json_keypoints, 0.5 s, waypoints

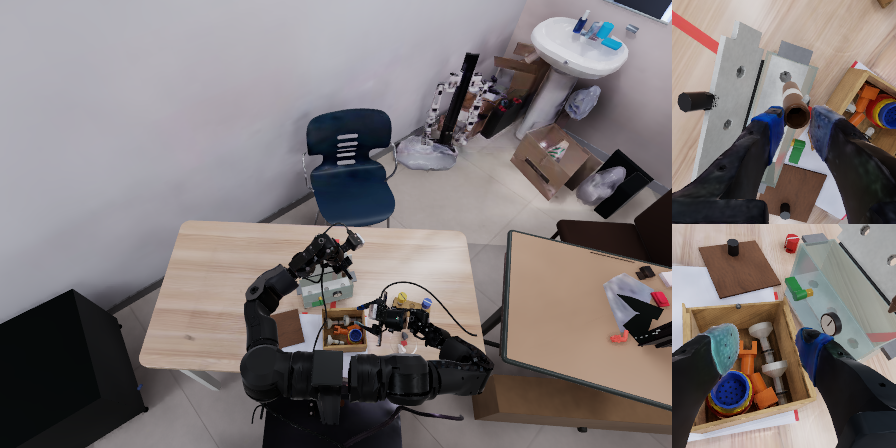R 234 -64 182, 20 89 -41, 98 -14 17, 37. L 383 -15 241, 20 -29 -94, -83 -56 0, 16. Camera -161 -4 1321, 54 1 -84, 4 -100 1
{"right": {"points": [210.6, -170.9, 230.7, 206.1, -59.9, 177.1, 262.0, -67.8, 186.6]}, "left": {"points": [358.8, 19.8, 353.5, 367.5, -25.5, 241.3, 397.8, -5.3, 241.3]}}

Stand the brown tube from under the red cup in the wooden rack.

{"right": {"points": [210.4, -170.5, 230.8, 207.0, -59.4, 177.6, 261.9, -67.4, 187.1]}, "left": {"points": [278.0, 40.5, 324.6, 282.8, -19.6, 220.4, 302.6, -17.7, 222.2]}}
